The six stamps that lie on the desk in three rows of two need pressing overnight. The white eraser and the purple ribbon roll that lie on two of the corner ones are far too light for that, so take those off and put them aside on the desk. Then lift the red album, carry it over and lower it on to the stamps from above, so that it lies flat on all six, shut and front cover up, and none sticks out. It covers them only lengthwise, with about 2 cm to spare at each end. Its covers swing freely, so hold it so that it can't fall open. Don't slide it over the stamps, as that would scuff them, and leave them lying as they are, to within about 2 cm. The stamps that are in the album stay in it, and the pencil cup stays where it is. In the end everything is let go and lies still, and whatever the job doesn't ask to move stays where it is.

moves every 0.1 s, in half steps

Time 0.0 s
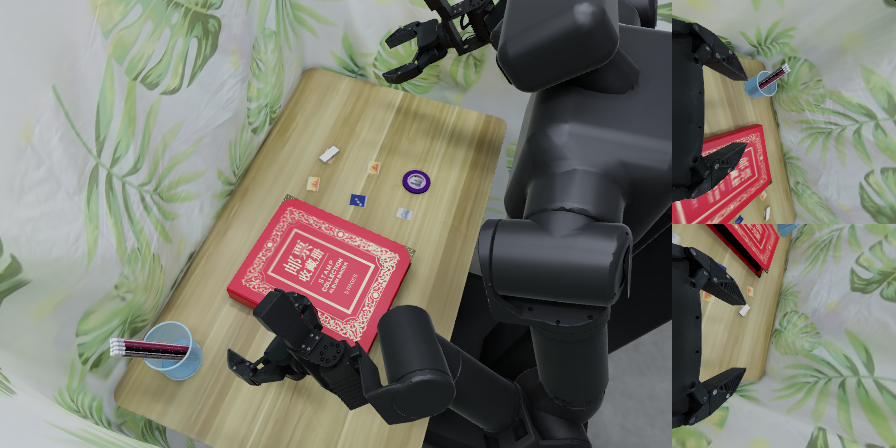C559 R523690474418556509510498599108e637680423 L464694318434558547558501581108e579683282

R510522481499502496500
R521542463499504494500
R526554448498502491500
R519540465497502493500e537480478
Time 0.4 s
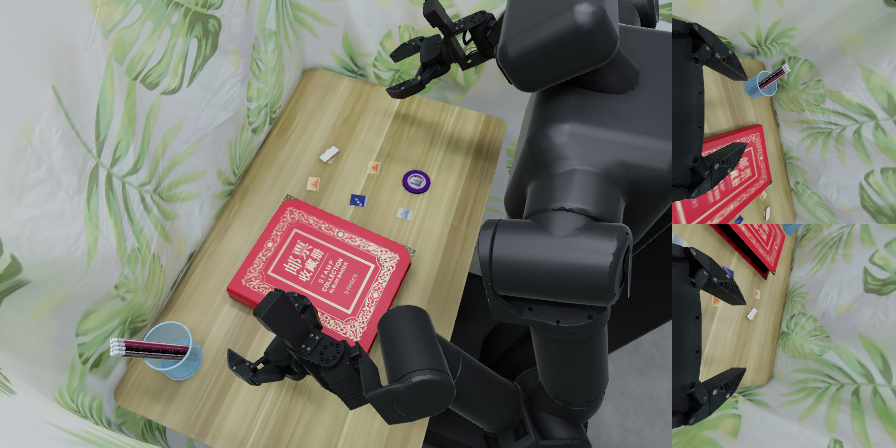C559 R526697468420559511512498599108e642678417 L464694318434558547558501581108e579683282

R519538465497502495494e539476485
R525546462498502491494
R530558449496502489495
R517536464497502493500
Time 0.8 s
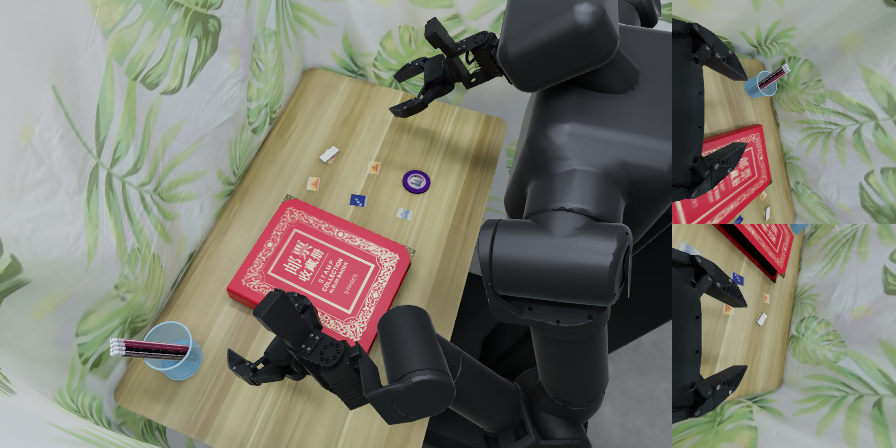C559 R530706461423563512514499599102e649673413 L464694318434558547558501581108e579683282

R519538463497502495500e534472492
R521544461499504494500e543464496
R534560449496502489500
R519538463497500493500
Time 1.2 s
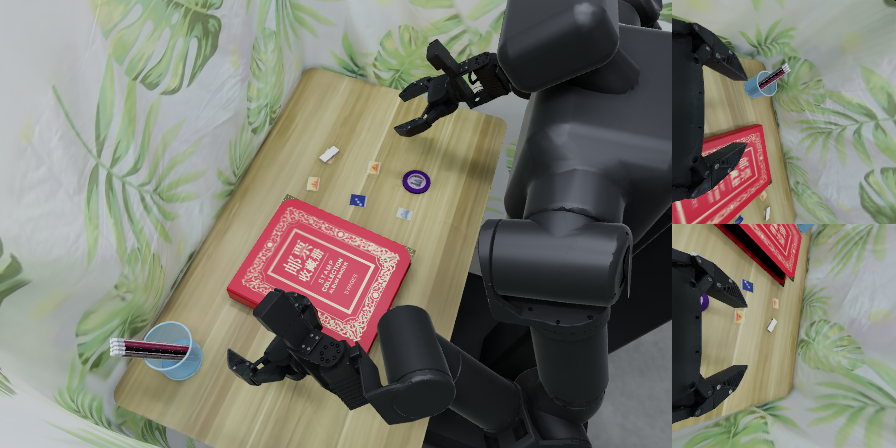C559 R534714453426566513516499599102e656668410 L464694318434558547558501581108e579683282

R521540465497502493495
R524546460498504491495e529470509
R530558449496504489495e532466516
R521538465497500493500
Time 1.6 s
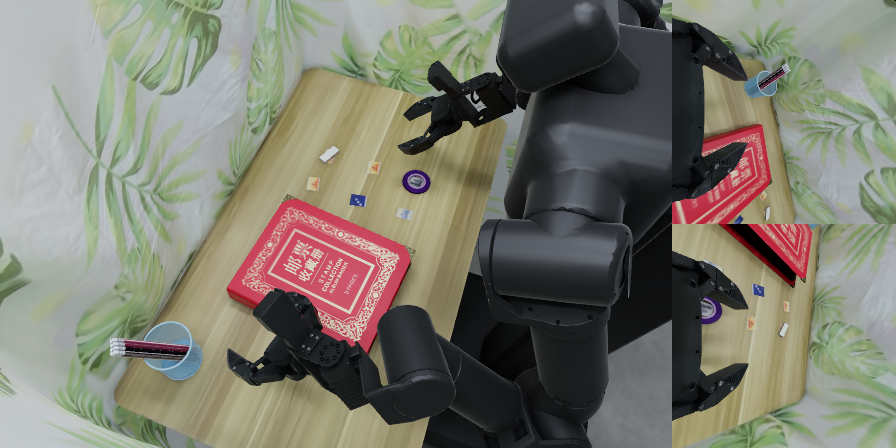C559 R538722447430570514519499598097e660663411 L464694318434558547558501581108e579683282

R519538461495500493500
R522546459497502493500e516480511
R525552452498502491500e517478517
R523538466498500491500
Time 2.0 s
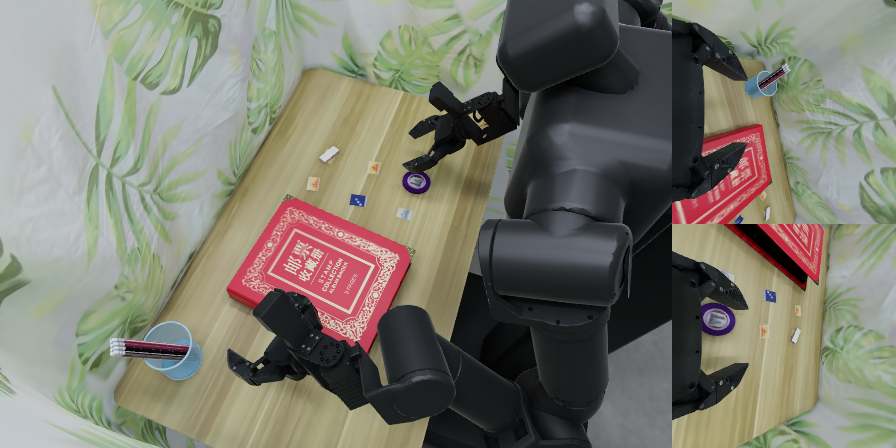C559 R542730439433573515521500598097e663660412 L464694318434558547558501581108e579683282

R516528468497500495495
R515528474499502496495e507490516
R515530474e506492521
R512522480499500496500
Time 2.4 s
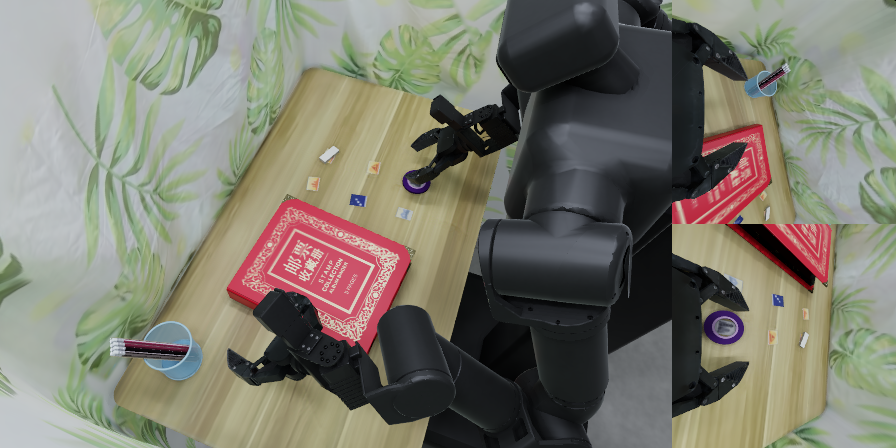C559 R544735435435575515522500598092e664659414 L464694318434558547558501581108e579683282

R511520482
R509514485e503496517
R508512489e502496523
R506512489500500498500
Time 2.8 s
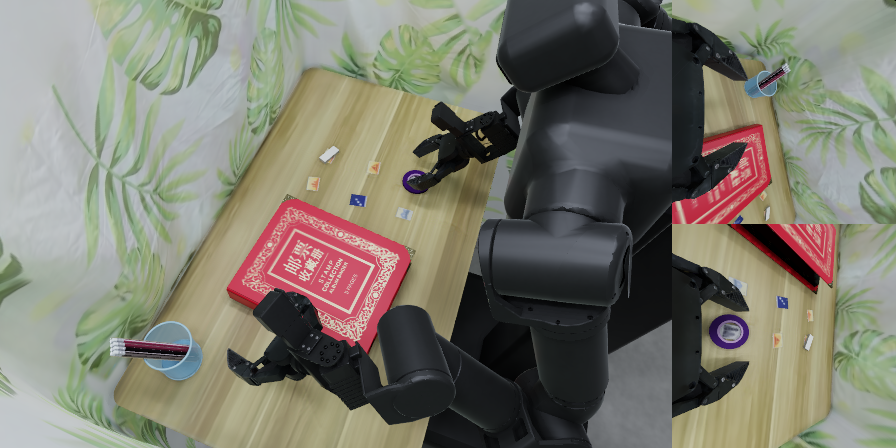C559 R545738432436576515523500597092e664658416 L464694318434558547558501581108e579683282

R506512489
R506510491498500498500
R505508493e499500516
R503506494e499500516
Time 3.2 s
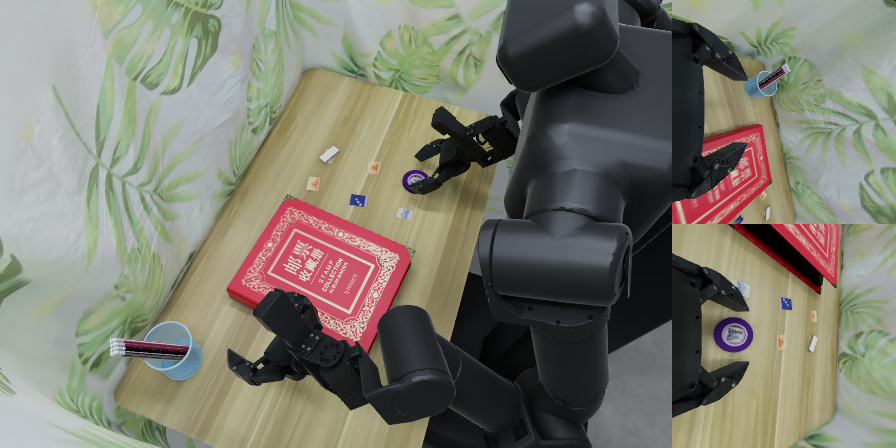C559 R546740431437576515523500597092e664658417 L464694318434558547558501581108e579683282

hold
hold
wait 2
R503500496
R507502495
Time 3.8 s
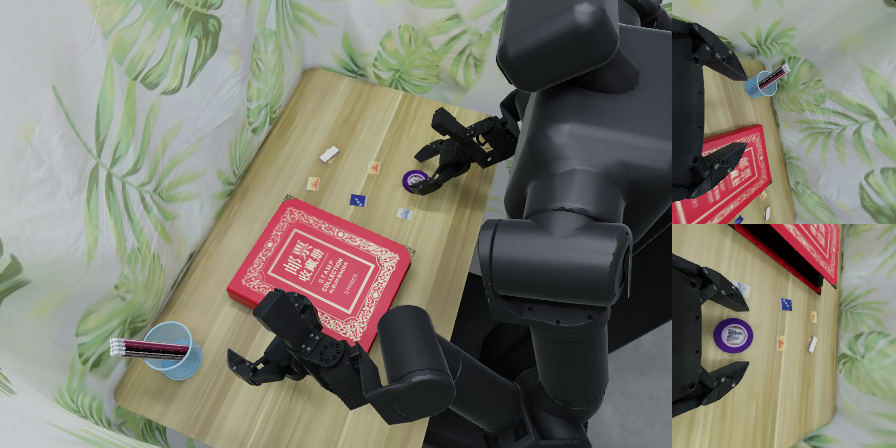C559 R546740430437576515523500597092e664658418 L464694318434558547558501581108e579683282

R513504494
R511508496
R507512497
R504512499e499500516
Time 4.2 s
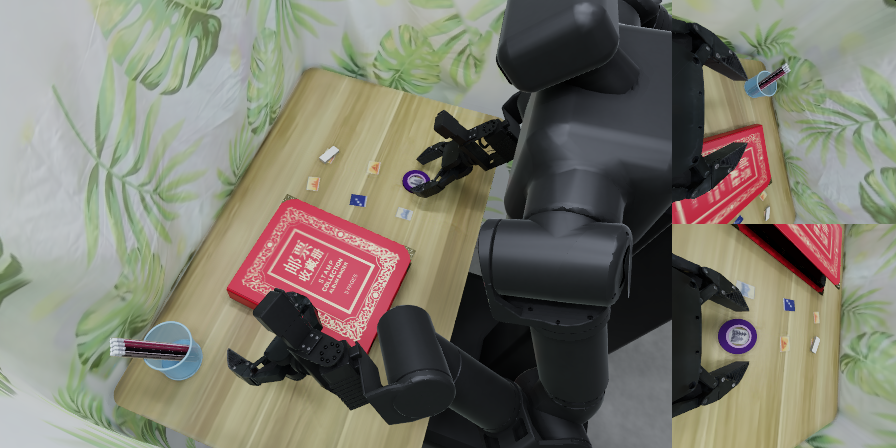C559 R548741430437576515523500597092e665657418 L464694318434558547558501581108e579683282

R502512498e497502518
R500512500
R500512500
R500512500
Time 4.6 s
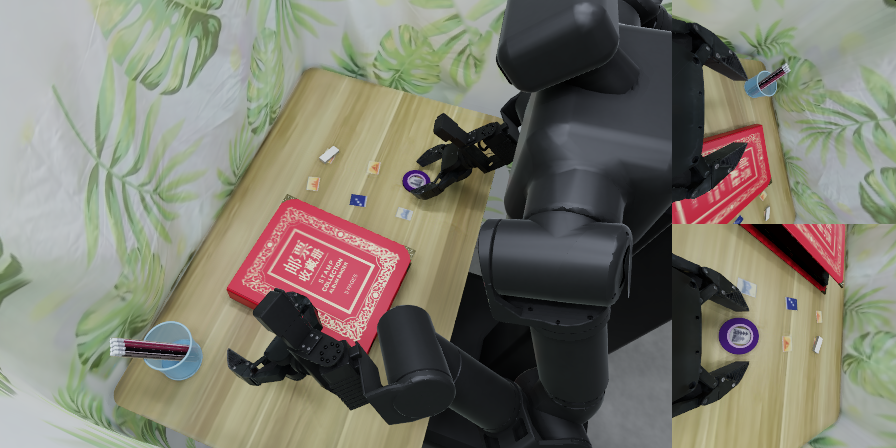C559 R548744430437576515523500597092e664657420 L464694318434558547558501581108e579683282

R500512498
R500508498
R498506500
R498508500
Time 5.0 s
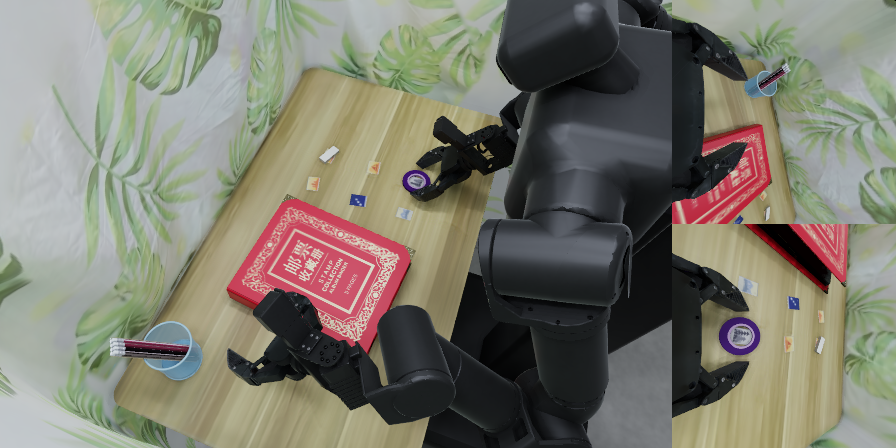C559 R548745430437576515523500597092e664658420 L464694318434558547558501581108e579683282

R500508500
R500510498
R500500500
R500500500500500500500
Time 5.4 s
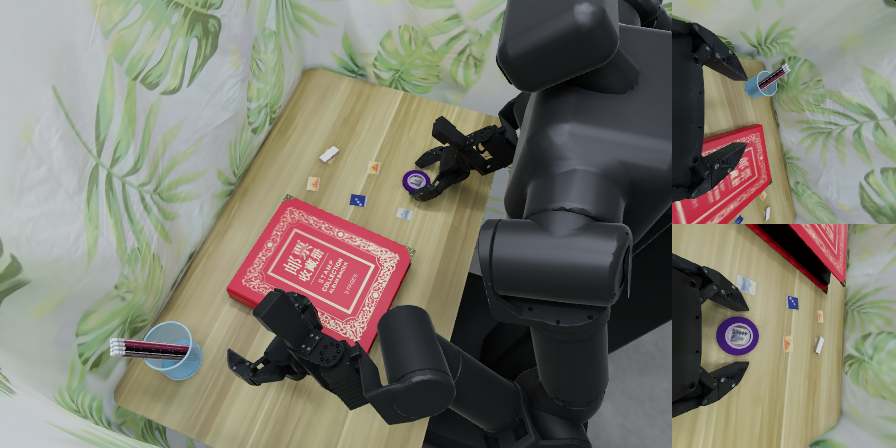C559 R547745430437576515523500597093e664658420 L464694318434558547558501581108e579683282

hold
hold
hold
hold
R507494497
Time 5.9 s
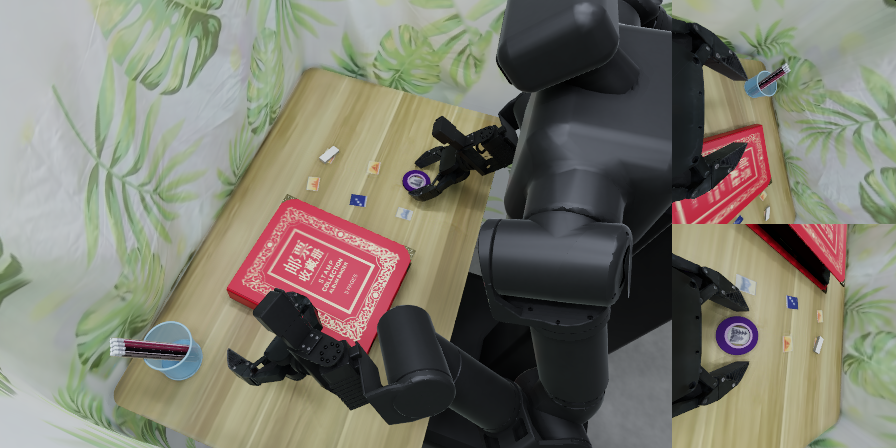C559 R547745430436576515523500597092e664658420 L464694318434558547558501581108e579683282

R509486494499500496500
R507488497499500496460
R498492502500500500460
R500500502500500500460
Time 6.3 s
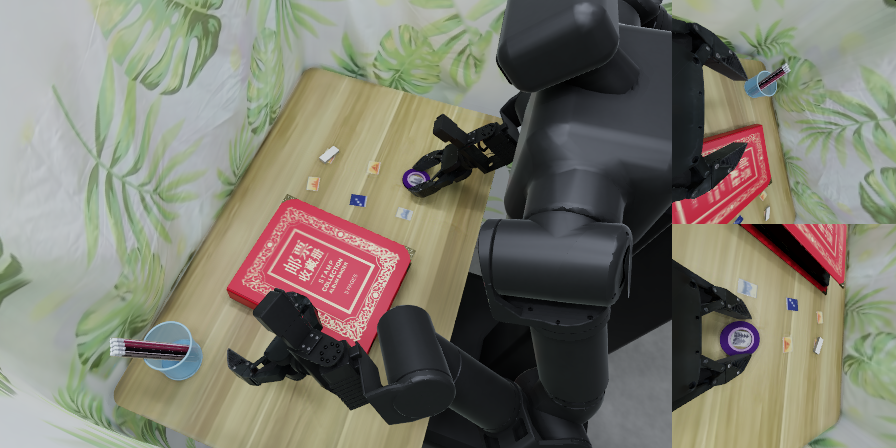C559 R548743429438577514523500597067e664657420 L464694318434558547558501581108e579683282

R502500500500500500460
R502502500500500500460
R502502500500500500460
hold
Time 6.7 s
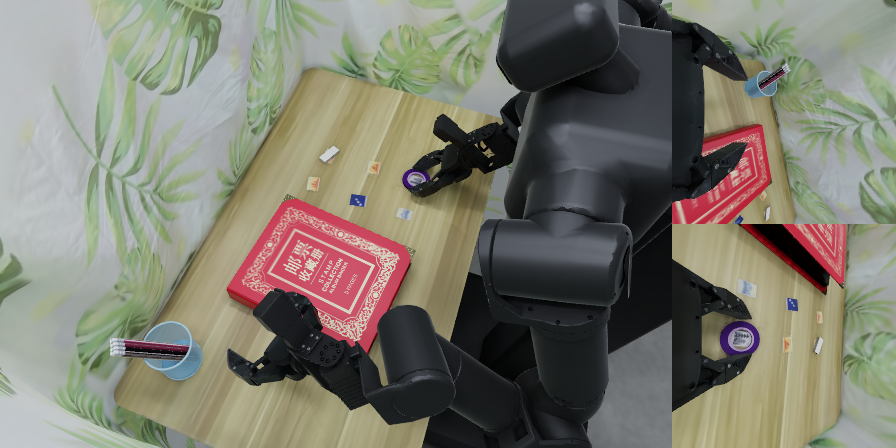C559 R548743429437577514523500597067e665657420 L464694318434558547558501581108e579683282

R503472515
R507444528
R509454552502504502490
R514484568
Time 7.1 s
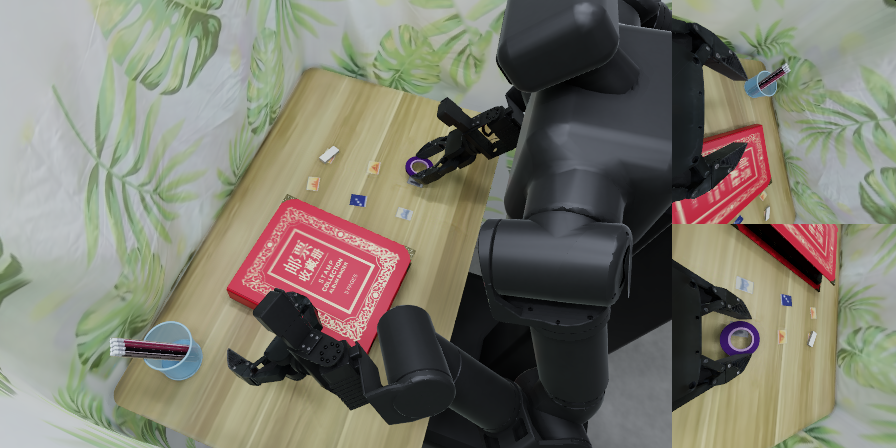C559 R550737436438577514524501597067e667653421 L464694318434558547558501581108e579683282

R518498570
R517498574502504500490
R517498574
R515498572
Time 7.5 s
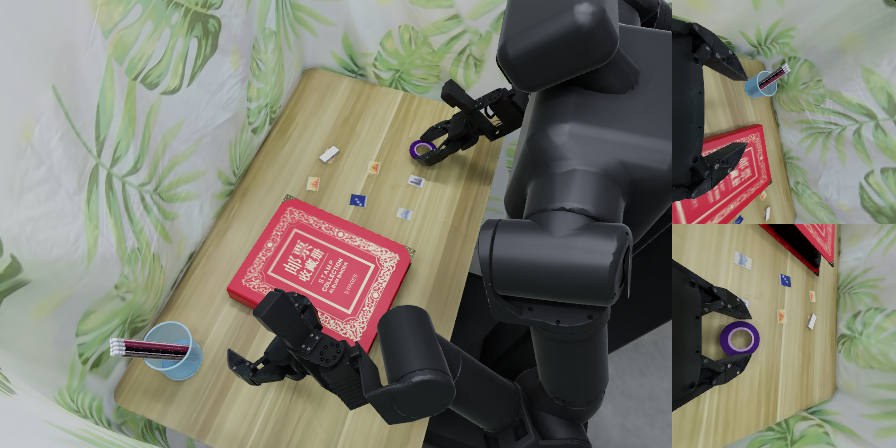C559 R553737450438577515525501597067e668651424 L464694318434558547558501581108e579683282

R514498570502504500490
R513498563
R510498555
R508498546502502500490
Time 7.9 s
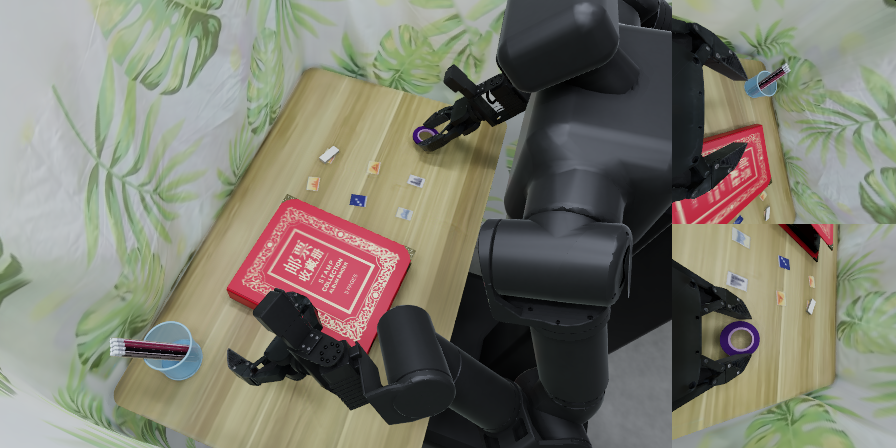C559 R556737461438577517527501596067e668650426 L464694318434558547558501581108e579683282

R505498527
R499508514
R497516508
R497518506
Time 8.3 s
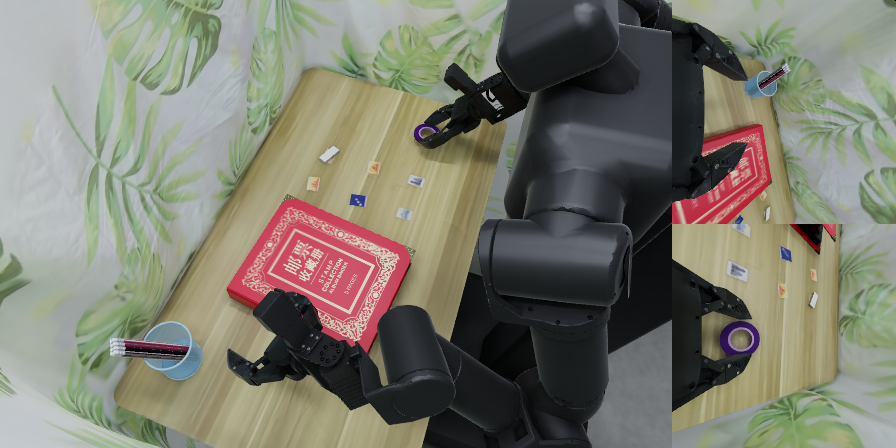C559 R557740464439577517528501596067e668650427 L464694318434558547558501581108e579683282

R495512503
R495510503
R495510503
R495510503
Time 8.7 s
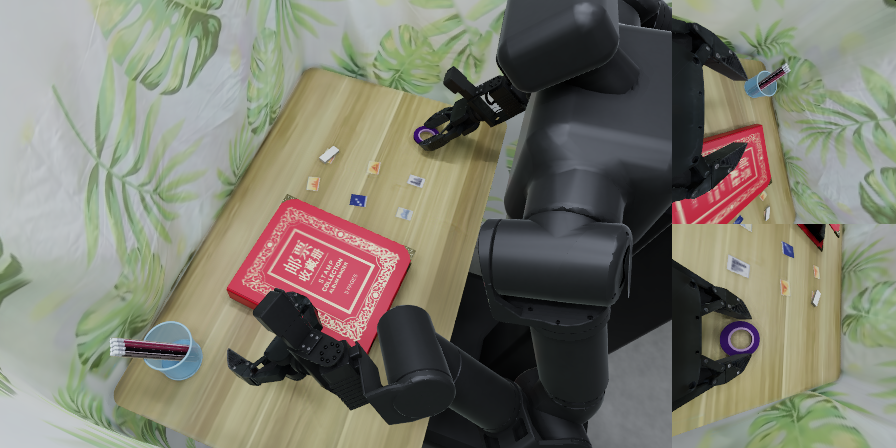C559 R558742465439577517528501596067e667651427 L464694318434558547558501581108e579683282

R495508503
R493506503
R494502501
hold
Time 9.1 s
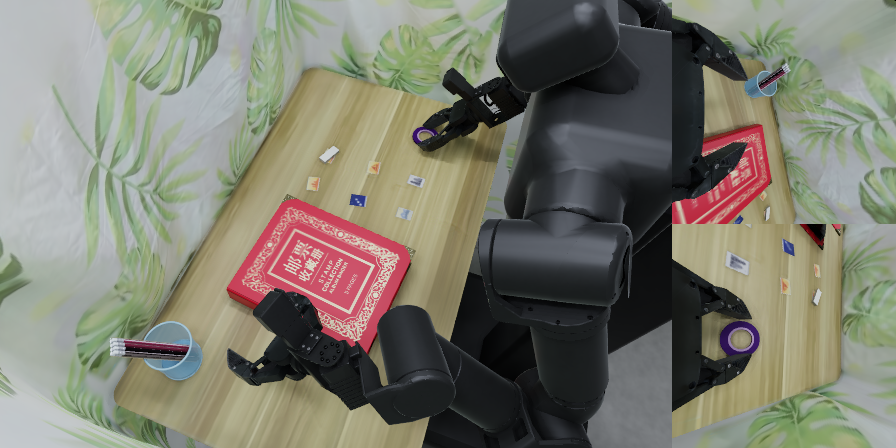C559 R557743465438577518528500596067e666652428 L464694318434558547558501581108e579683282

hold
hold
R500500500500500500519
R500500500500500500519
R500500500500500500517
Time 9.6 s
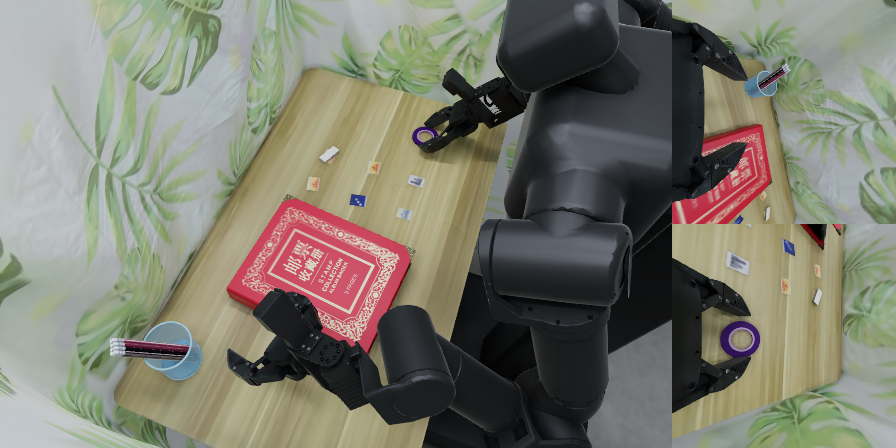C559 R557744465438577517528500596080e666652428 L464694318434558547558501581108e579683282

R498498500500500500508
hold
R498498502
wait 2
R486470497500504500500
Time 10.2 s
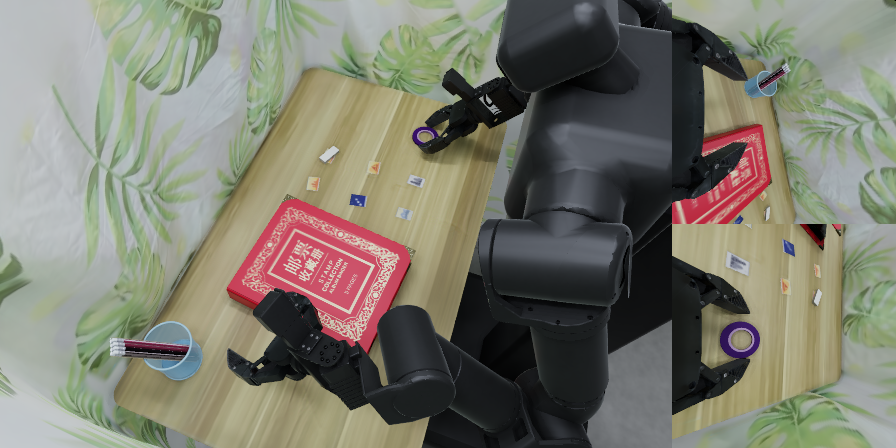C559 R557743465439577518528501596085e666653428 L464694318434558547558501581108e579683282

R474440495500506500500
R445450492502510502500
R431480489502514502500
R422492482499514504500
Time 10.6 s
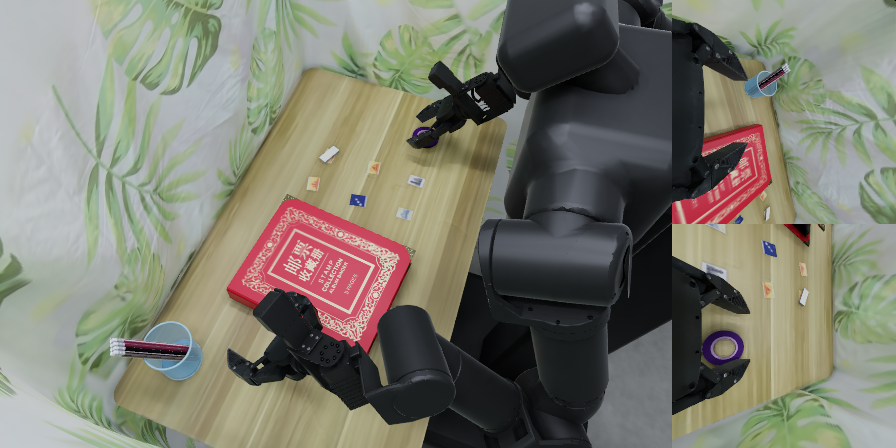C559 R548737463441578523536499593085e660661426 L464694318434558547558501581108e579683282

R422494482499514504500
R420494481499514504500
R424496480499512504500
R422494480498512502496
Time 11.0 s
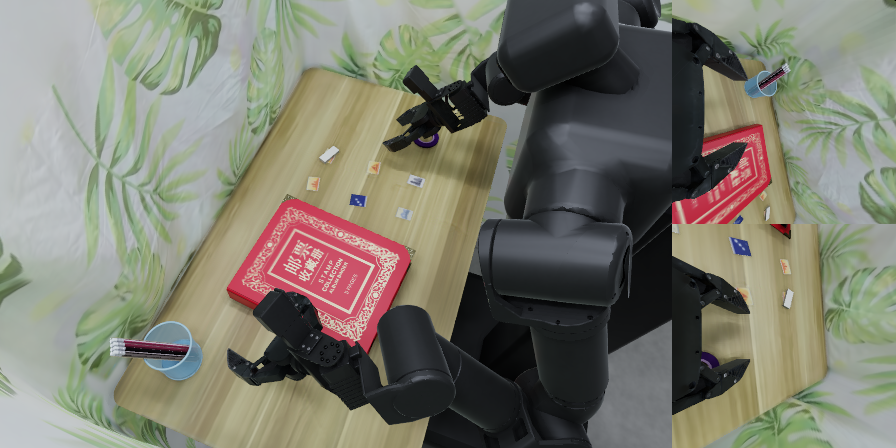C559 R534736460444577529545499589085e647674423 L464694318434558547558501581108e579683282

R422496480498514502500
R420492481499514504500e424544494
R426498480500514502500e427536501
R424498482500514502500
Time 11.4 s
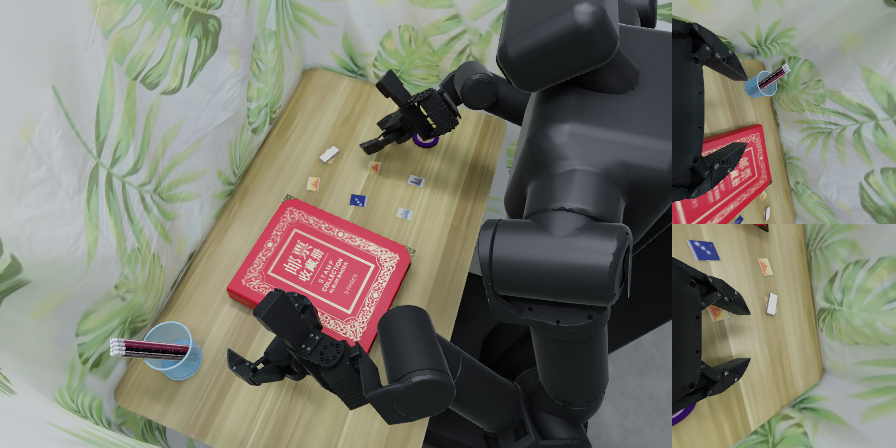C559 R520736458447577536555499584082e631683420 L464694318434558547558501581108e579683282

R425498478497512504500
R425496478498512502500e422524492
R430498483500514500500e425518500
R432496481500510502500
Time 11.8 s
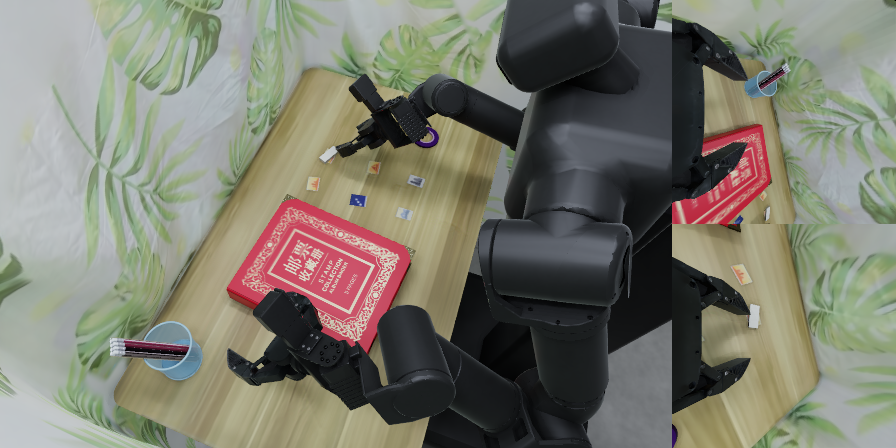C559 R506736455451577541563499578082e617688418 L464694318434558547558501581108e579683282

R452498483498506502500
R463504489498506502500
R471508493500508500500e476502522
R474508489e480500531
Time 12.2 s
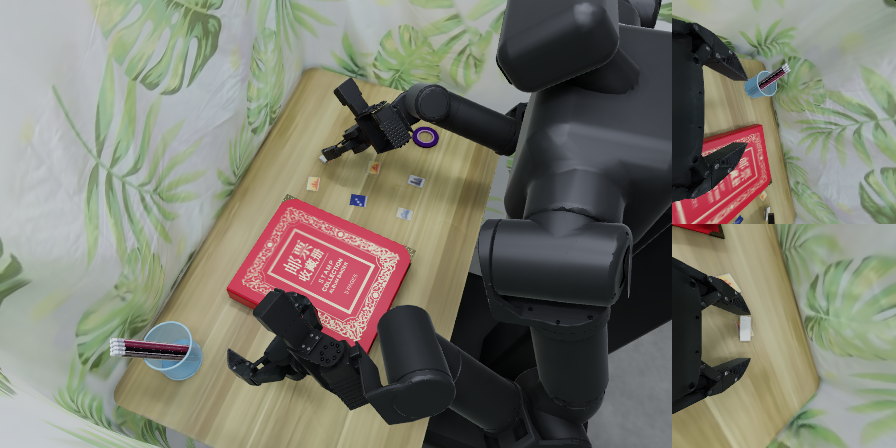C559 R499737452452577542567500574082e609689418 L464694318434558547558501581108e579683282

R478508496502502500500
R483506495
R487506494e489498524
R487504494500502500500e490496533
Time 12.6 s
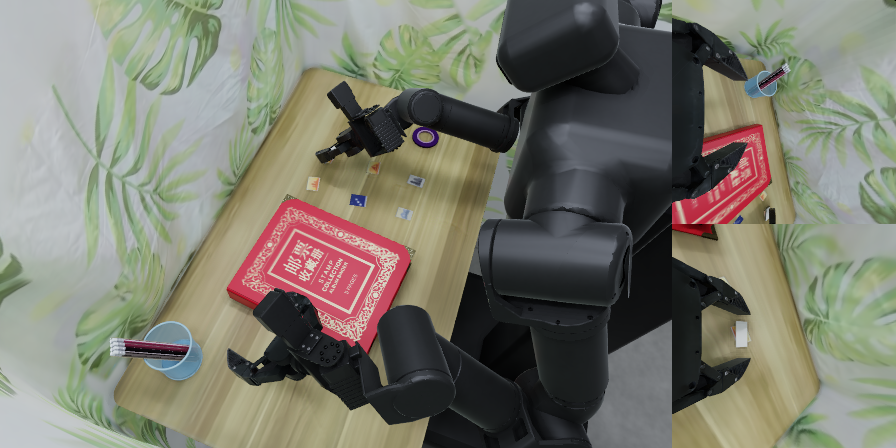C559 R496738452453577543568501573082e607688422 L464694318434558547558501581108e579683282

R488506500500502498500
R487506496
R489502496500502500500e491496527
R495502495e497496526
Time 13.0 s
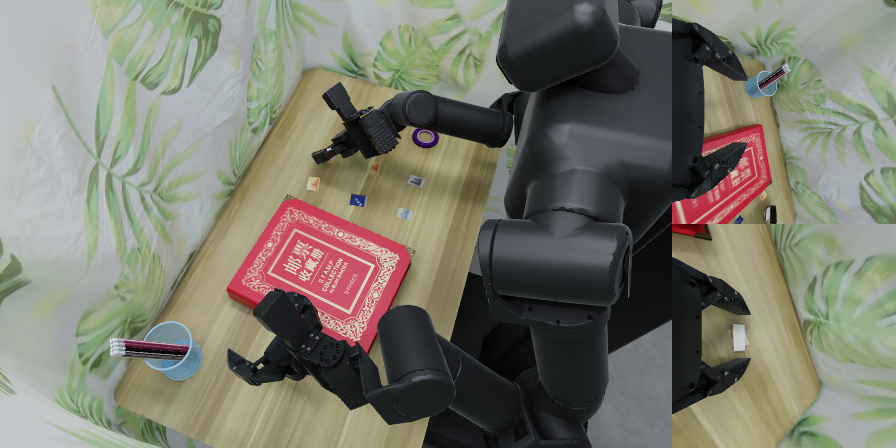C559 R494738451454577544569501572082e605688426 L464694318434558547558501581108e579683282

hold
hold
hold
hold
R504504499500498500494 L529508497503500505482
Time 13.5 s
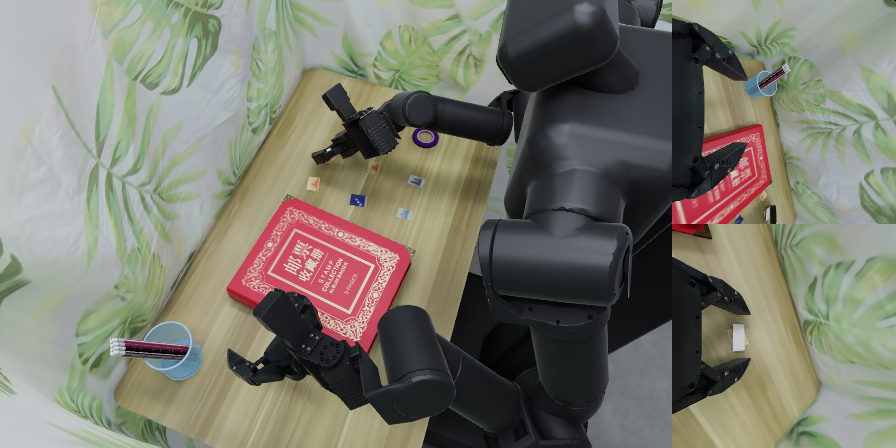C559 R494739451454577544569500573081e605688427 L464694318433557547559501581107e582682283

R509508496500496500494 L558516494506498509482
R513512494500496500495 L575528489507496507485
R509510496e510492534 L547520490504496503493e582456497
R505510497e505492538 L549520489504496503482e578438472
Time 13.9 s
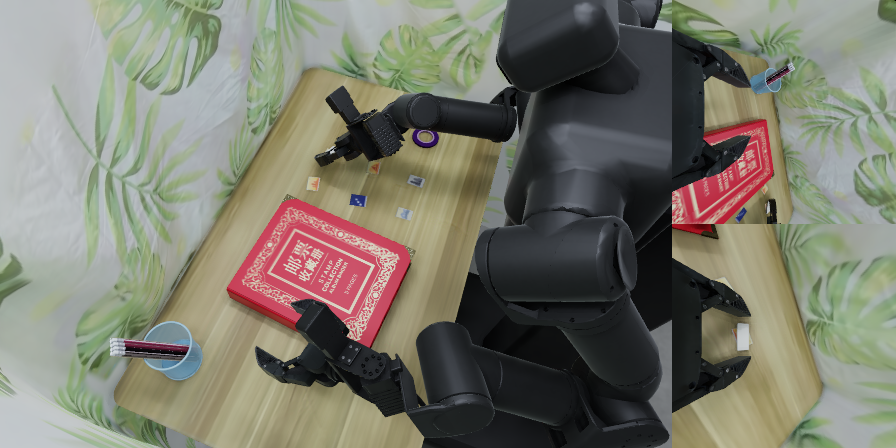C559 R495740450453577543568501574076e607687430 L475696318429550549557501582089e603674287

R500512502 L561516491504498509483
R498516498 L578534484505498505486
R500510498 L551528489502498500494e552422461
R500502498500500500460e499494518 L552528491502498500482e544428473
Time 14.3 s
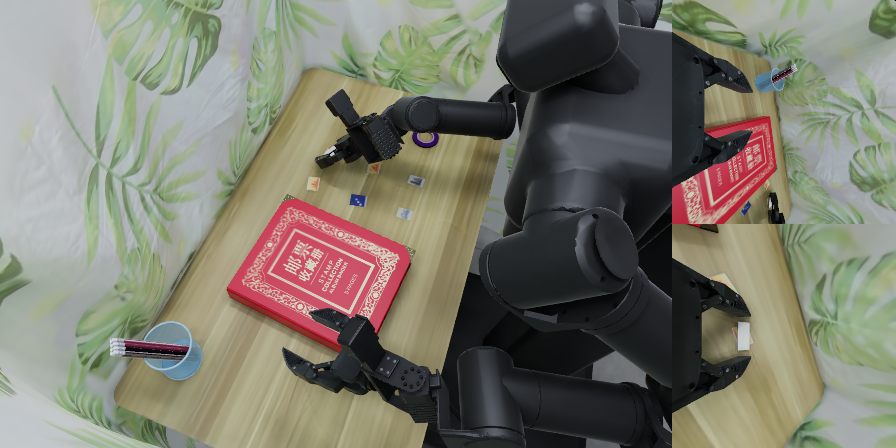C559 R495742450453577543568500574072e607686433 L485699316425544549556502583072e618657281

R500500500500500500460e498494522 L564520497505500507482
R500500502502498500460 L579534490507498505486
R500502498500500500460 L550526493504498501495e519440473
R500502498500500500460 L550526493504498501482e515448476
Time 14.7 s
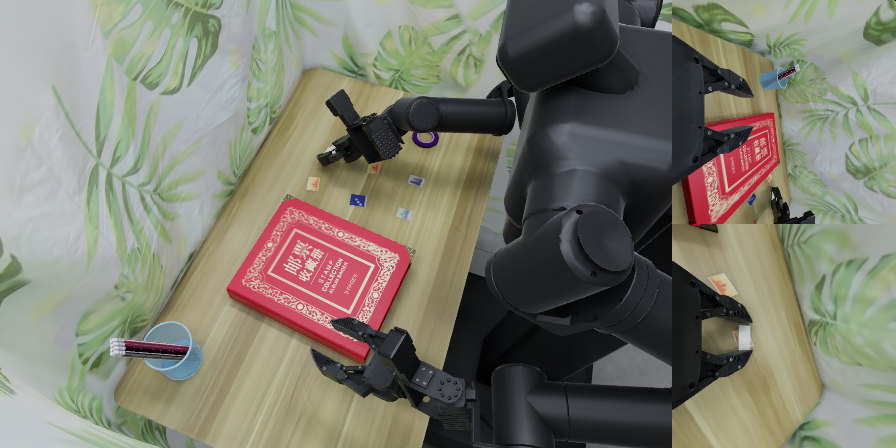C559 R495742451452576543567500574053e607686435 L496702315422538550555502584055e625644279

R500502498498500500460 L562518497507500507482
Re499494518 L577532490507496505486
Re498494520 L548520495504498503495e505468483
R506482509502498498490 L546520494504498503481e498472475
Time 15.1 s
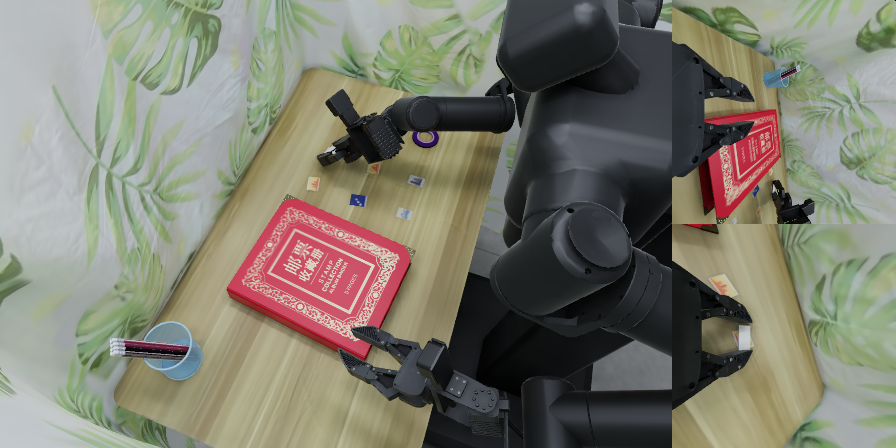C559 R495742450453577543567500574053e607685437 L507705314420531551554501584037e628637278

R511464516500496498490 L561518499507500507482
R512450523 L576532494507498505487
R509468518 L546520494504498503495e493490480
R519490528500494502490 L542524495505498505483e485500469
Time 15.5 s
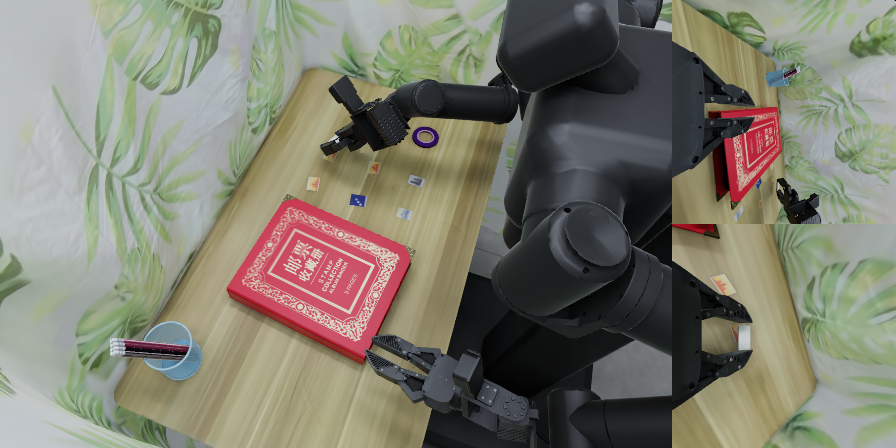C559 R497735454451577541565500576053e610683441 L518708313417525551553501585020e628636277

R536500545500488500490 L557528502508500510483
R545500563502490500490 L565544498508496510488
R544498559500490500490e554468540 L540556501505498505492e477546494
R546500557500490498490e552464538 L517572505e464554477
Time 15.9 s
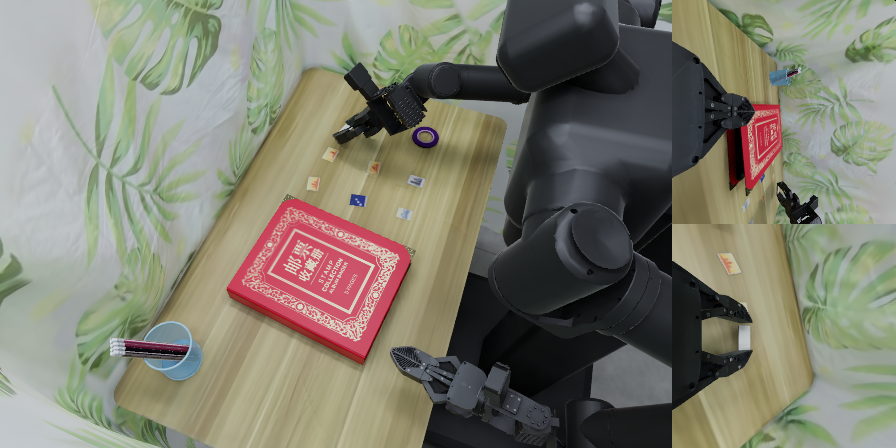C559 R505736464448577537558500581053e620677450 L527717312415518550551500586000e625642277

R544498559500490500490 L508568512502502502500
R542498557500490500490 L498568512
R539500552500490500490 L488566510e457556490
R533500543500492500490 L486554510e453546477
